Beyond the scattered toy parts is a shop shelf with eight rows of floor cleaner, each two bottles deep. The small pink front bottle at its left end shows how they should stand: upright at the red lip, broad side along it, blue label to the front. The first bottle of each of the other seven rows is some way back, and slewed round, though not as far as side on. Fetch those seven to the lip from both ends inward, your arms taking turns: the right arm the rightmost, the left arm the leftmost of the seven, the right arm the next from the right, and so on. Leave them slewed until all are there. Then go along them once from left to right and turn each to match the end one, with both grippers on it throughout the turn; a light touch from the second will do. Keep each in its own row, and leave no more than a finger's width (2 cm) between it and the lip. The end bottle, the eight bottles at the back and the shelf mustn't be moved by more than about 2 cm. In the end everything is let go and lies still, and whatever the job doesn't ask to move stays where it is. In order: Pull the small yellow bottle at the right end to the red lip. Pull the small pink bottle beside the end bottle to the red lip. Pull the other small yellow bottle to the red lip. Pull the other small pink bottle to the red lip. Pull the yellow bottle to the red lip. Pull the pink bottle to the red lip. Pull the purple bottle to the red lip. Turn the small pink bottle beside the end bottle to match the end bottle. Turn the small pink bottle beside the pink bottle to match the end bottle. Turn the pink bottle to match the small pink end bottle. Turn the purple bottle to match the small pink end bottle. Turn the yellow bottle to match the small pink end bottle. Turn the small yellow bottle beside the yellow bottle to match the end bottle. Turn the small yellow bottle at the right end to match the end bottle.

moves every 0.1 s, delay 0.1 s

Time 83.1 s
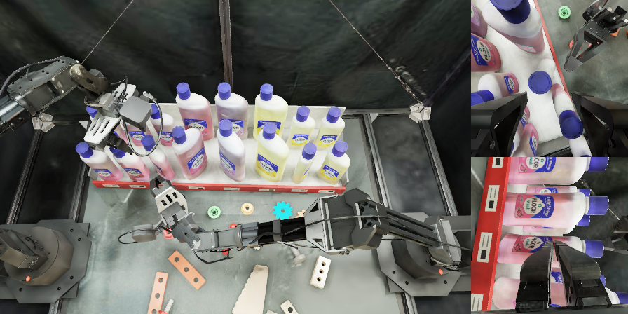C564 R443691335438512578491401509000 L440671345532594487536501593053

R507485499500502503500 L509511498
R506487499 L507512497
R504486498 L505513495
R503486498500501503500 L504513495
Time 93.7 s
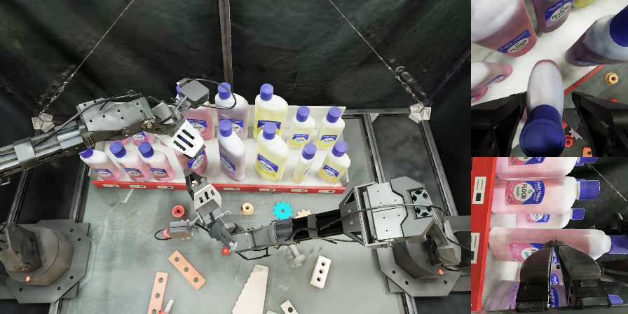C564 R464687336441511580493401509000 L468676347522594526422501563053

R502497502 L499501497
R502499502 L500500497
L500499497
L501499497
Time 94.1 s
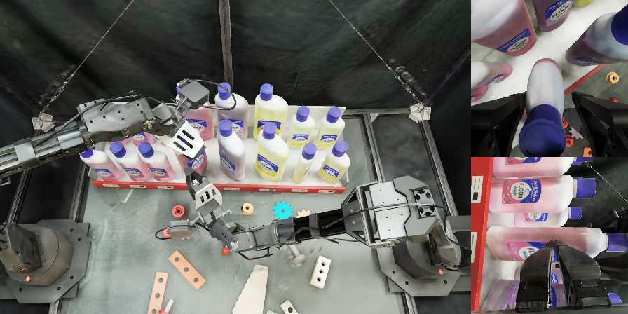C564 R465686336441511580494401509000 L468677347522594526422501563053

L500499498
L500498498
L500498499
L500498499
L500497500
L500497500
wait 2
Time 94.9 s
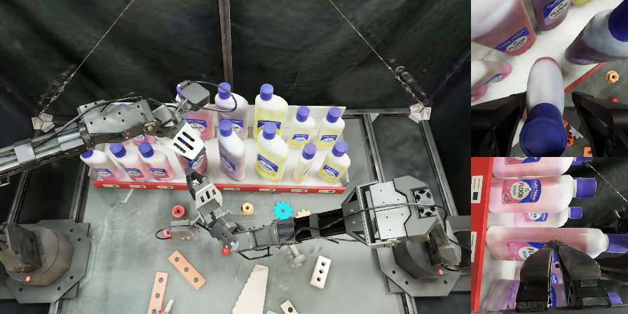C564 R465686336441511580494401509000 L468677346522594526423500563053

hold
hold
L500499501500500500460
L500500501500500500460
L500501500500500501460
